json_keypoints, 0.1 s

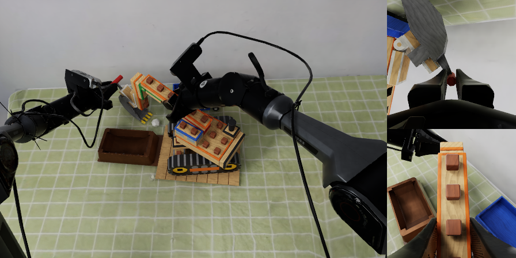R 435 80 185, 42 64 -64, 84 -55 0, 31. L 539 267 118, 76 -55 -34, 54 83 -13, 12. Camera 13 -3 711, 54 5 -84, 1 -100 -5
{"right": {"points": [384.2, 2.8, 261.5, 413.5, 94.1, 184.9, 456.5, 66.1, 185.1]}, "left": {"points": [447.5, 332.2, 159.5, 547.6, 279.7, 116.2, 530.5, 253.3, 120.3]}}

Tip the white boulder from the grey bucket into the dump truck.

{"right": {"points": [384.3, 4.3, 259.7, 415.1, 93.8, 182.2, 454.4, 67.9, 182.2]}, "left": {"points": [446.5, 330.9, 159.4, 544.9, 275.6, 116.6, 530.4, 253.5, 119.9]}}
